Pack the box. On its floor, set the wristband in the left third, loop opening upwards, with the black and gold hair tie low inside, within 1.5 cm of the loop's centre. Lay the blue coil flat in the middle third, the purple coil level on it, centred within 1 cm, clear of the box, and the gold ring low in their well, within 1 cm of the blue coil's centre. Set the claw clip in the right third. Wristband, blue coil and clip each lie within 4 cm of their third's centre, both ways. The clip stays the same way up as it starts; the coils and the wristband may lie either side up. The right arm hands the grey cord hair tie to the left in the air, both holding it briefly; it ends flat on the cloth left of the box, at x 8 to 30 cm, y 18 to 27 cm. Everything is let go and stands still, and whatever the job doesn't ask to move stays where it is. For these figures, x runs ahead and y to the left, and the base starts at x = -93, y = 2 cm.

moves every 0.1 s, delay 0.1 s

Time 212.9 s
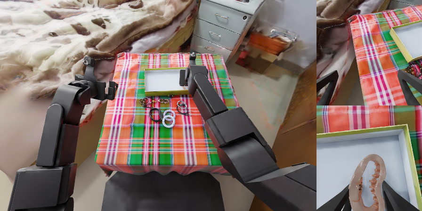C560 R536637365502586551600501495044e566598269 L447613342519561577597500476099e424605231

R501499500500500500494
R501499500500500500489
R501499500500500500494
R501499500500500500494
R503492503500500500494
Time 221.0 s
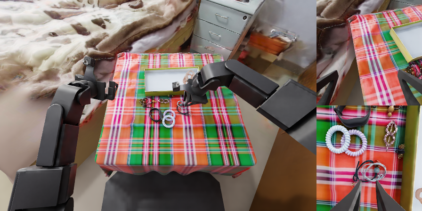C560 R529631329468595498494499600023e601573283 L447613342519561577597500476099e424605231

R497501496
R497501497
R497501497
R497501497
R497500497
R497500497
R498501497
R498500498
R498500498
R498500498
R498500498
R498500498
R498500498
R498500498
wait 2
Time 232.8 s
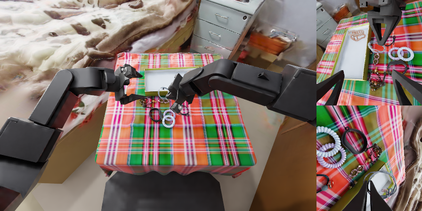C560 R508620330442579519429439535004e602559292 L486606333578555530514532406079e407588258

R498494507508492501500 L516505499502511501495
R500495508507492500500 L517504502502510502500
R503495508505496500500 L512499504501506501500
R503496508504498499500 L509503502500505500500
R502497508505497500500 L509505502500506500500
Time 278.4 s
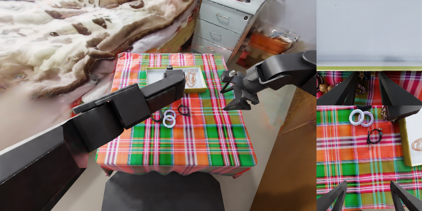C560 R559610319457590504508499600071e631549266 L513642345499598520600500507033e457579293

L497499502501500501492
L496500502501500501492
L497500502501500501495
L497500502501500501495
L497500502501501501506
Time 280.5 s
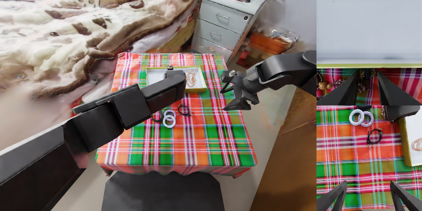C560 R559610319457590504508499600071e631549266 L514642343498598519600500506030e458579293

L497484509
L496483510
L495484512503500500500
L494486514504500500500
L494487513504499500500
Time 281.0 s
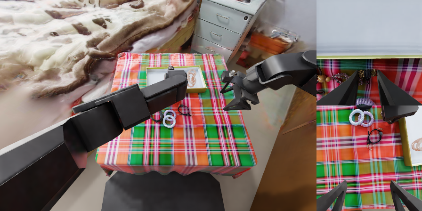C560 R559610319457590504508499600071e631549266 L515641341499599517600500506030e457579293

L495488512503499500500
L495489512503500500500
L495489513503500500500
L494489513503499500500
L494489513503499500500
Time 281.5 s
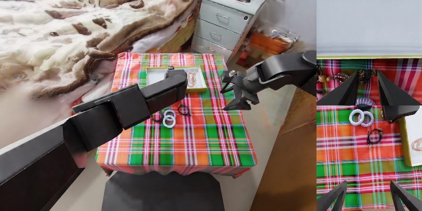C560 R559610319457590504508499600071e631549266 L515641342499599517600500506030e457579293

L494489512503500501500
L494489512503499501500
L494489513504499500500
L495489513504500500500
L495489512503500500500
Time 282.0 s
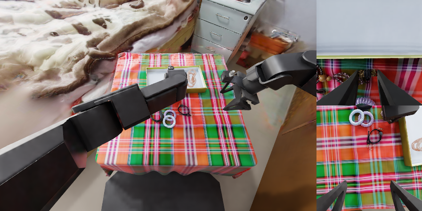C560 R559610319457590504508499600071e631549266 L515641341499599517600500506030e457578294

L494489512503499500500
L494480513503499500500
L495470512503500500500
L492456522505507500500
L490449528506514500500
L481459538506515500500
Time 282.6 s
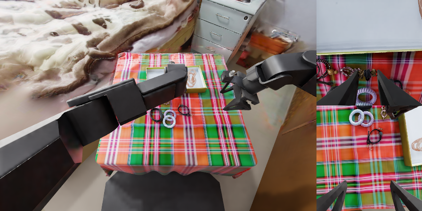C560 R559610319457590504508499600071e631549266 L514633343500599516600500500030e454575297

L477474542505515500500
L476485536504509501500e481474514
L471494538503507502500e484476512
L468497545505512503500
L469501539503507502500
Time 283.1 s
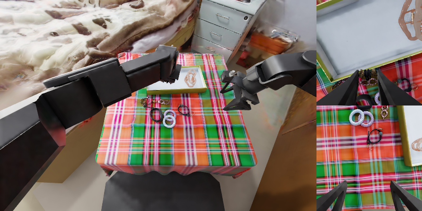C560 R559610319457590504508499600071e631549266 L510626355508598518595498469030e446565303

L471510530502504503500
L479515523502505502500
L483515519501504502500
L486512516501503502500
L492508512
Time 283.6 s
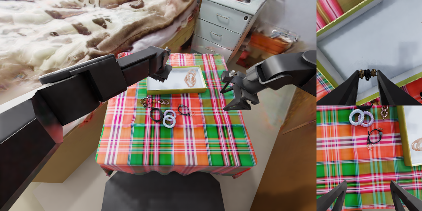C560 R559610319457590504508499600071e631549266 L502635364509598518590499456030e445563303

L496505509
L497503508
L496503507
L496504506
L495506505
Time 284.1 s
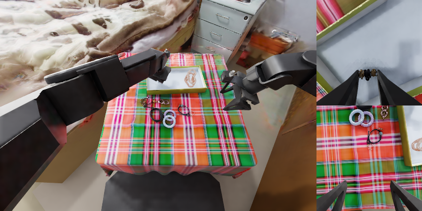C560 R559610319457590504508499600071e631549266 L502639366509598519589500455030e448563304

L497505505
L496503505
L496500506
L496498506
L496497506
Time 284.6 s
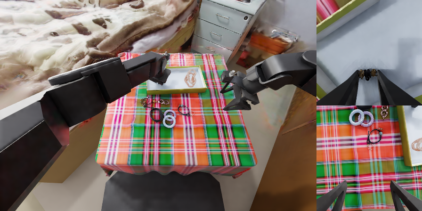C560 R559610319457590504508499600071e631549266 L502642365509598518589500455030e449564303

L496497506
L496497506
L496497506
L496497506
L496497506
L496497506
L496497506
L496497506
L496497506
L496497506
L496497506501499501520
L496497506501499501520
L497497505501499500513
L500497503
L500497503
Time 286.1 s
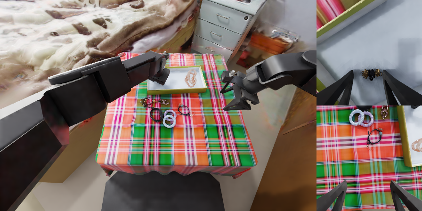C560 R559610319457590504508499600071e631549266 L501642366508598519590501456048e449563304

L500497503
L498488505
L496479507
L498465507502505499500
L497455508504510498500
L497450504505515497509
L499453496505519497509
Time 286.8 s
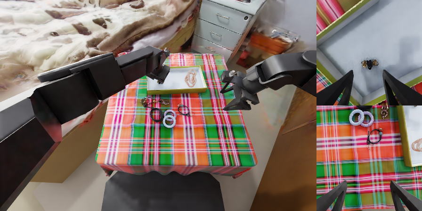C560 R559610319457590504508499600071e631549266 L500634364511598516586499449051e443561304

L500464483504520497510
L499469477504520498506
L498475473504520498509
L499479472504520497506
L498483470503520497508
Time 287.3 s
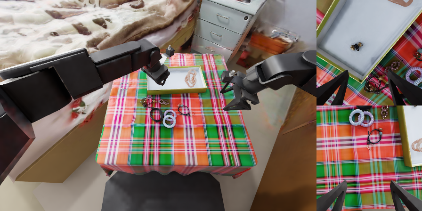C560 R559610319457590504508499600071e631549266 L500623353520597513564498423066e428557302

L497488468503520498506e475499490
L497490468504520498509e477500489
L498494465502519497506
L496495466502519497508
L495496469503519498506
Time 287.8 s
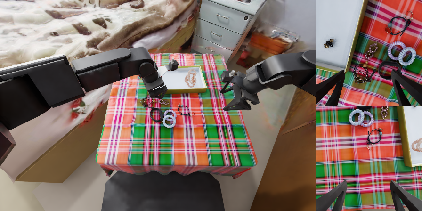C560 R559610319457590504508499600071e631549266 L500620336528596507532497405078e419557298

L495500467503519499509
L496503466502518498506
L497500479501511499500
L496507488502508500500
L497511492503509499500
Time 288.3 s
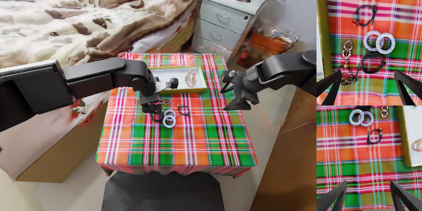C560 R559610319457590504508499600071e631549266 L499623323532595501505499400088e414557296

L495514490500508499500
L494509496500503500500
L493508505e499505496
L494509507
L495510506
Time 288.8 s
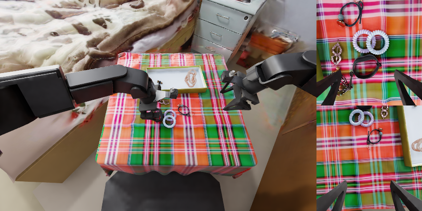C560 R559610319457590504508499600071e631549266 L499629318533594498495499400088e414559295

L496506508
L498504507
L499505505
L500506504
L499504505
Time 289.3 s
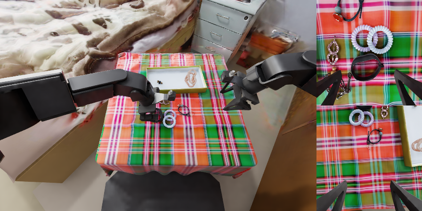C560 R559610319457590504508499600071e631549266 L498633318533594498496499400088e414561294

L499501505
L499499505
L499498505
L499498505
L499498505
L499498504
L499498504
L500498504
L500498504
L500497504
L499498504
L499498504
L499498504
L500504504
L500509503
L500509500
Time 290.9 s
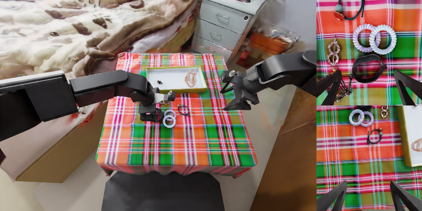C560 R559610319457590504508499600071e631549266 L498635320533594499497501400088e415562294

L499510498
L499509501
L499509501
L499506501
L499506500
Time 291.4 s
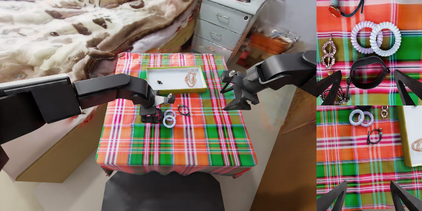C560 R559610319457590504508499600071e631549266 L498639319533594499497500400088e416564293

L500507501
L499509500
L499506500
L499503500
hold
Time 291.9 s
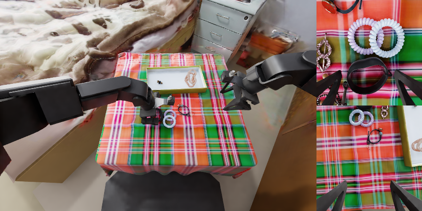C560 R559610319457590504508499600071e631549266 L498641319533594499497500400088e417565293

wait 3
L500499501501500501495
L499499501501500501495
L501499500500501500492
L501498499500501499492
L501498501500500500492
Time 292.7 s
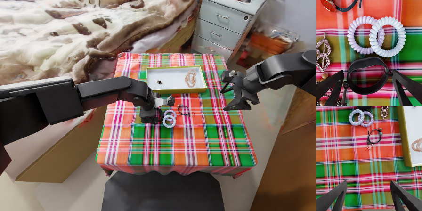C560 R559610319457590504508499600071e631549266 L498642319532595499496500400078e417565293

L500498501500500500492
L500498501500500500492
L500498501500500500492
L500498501501500500492
L500498502501500500492
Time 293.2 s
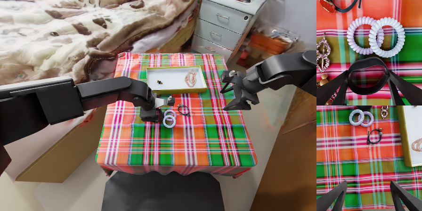C560 R559610319457590504508499600071e631549266 L498642319532595499496500400063e418565293

L500498501500500500495
L500498501500500500495
L500498501500500500506
L501498501
L501498501
L500498501
hold
L500498501
L500498501
L500498501
hold
L500489501
L500480500
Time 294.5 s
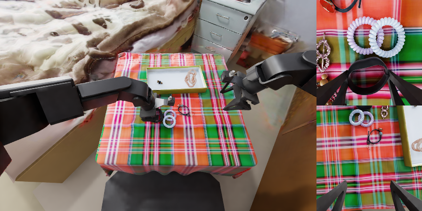C560 R559610319457590504508499600071e631549266 L498642319532595499496500400062e417564293

L503465503501495498500
L502454508502489498500
L502454521503485497500
L505459528503483497500
L505471534502483498500
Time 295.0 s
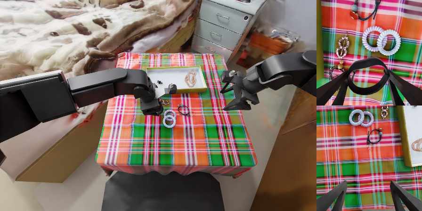C560 R559610319457590504508499600071e631549266 L498630322530595502512499401062e414562293

L507479536502484498500
L507487528502489498500e510504503
L505492531501488499500e512505503
L502496537500483499500
L502499529500487499500
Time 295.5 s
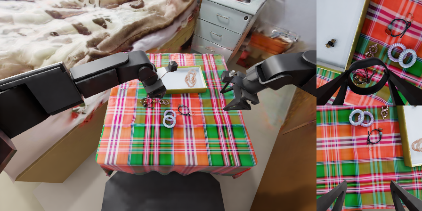C560 R559610319457590504508499600071e631549266 L500621338529595514540501409062e418562295

L502499529500487499500
L500500536500483500500
L502498531501487500500
L503497532501487500500
L500499539501483499500
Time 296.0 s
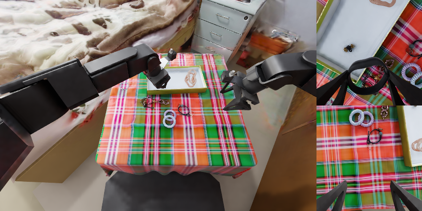C560 R559610319457590504508499600071e631549266 L502622351525595519561500420062e426563298

L500499533501487499500
L499505527501489500500
L498511524501488500500
L499513521500489500500
L499508514501493500500
